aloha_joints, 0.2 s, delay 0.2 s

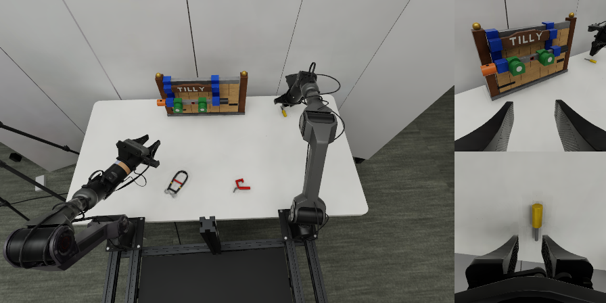R joints -9 138 -114 7 56 -22, 533 -363 52, 25 6 -97, -19 98 1, 30. L joints -1 64 -9 47 -44 -29, 272 195 214, 83 -50 -25, -52 -85 0, 42. Camera -171 -48 936, 47 -2 -88, -5 -100 0
[-0.015, 1.123, -0.164, 0.819, -0.767, -0.508, 0.42, -0.153, 2.416, -1.982, 0.120, 0.982, -0.390, 0.30]

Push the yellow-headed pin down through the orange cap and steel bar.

[-0.015, 1.123, -0.164, 0.819, -0.767, -0.508, 0.42, -0.132, 2.504, -2.015, 0.107, 0.916, -0.380, 0.30]
